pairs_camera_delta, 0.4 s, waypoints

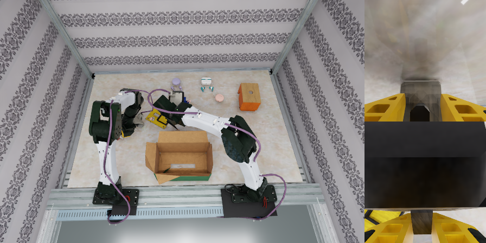R -29 -58 985, 3 -25 97, 100 1 -3, 15. L -310 59 1036, -43 71 56, 59 69 -42, 32. Camera 956, -1 -49 -87

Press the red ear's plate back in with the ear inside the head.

R: position x=+0 y=+0 z=+0 rotation rx=-0.1 ry=+0.4 rz=-0.3 grip=-15 | L: position x=+0 y=-3 z=-3 rotation rx=+1.1 ry=-0.6 rz=+0.1 grip=-32
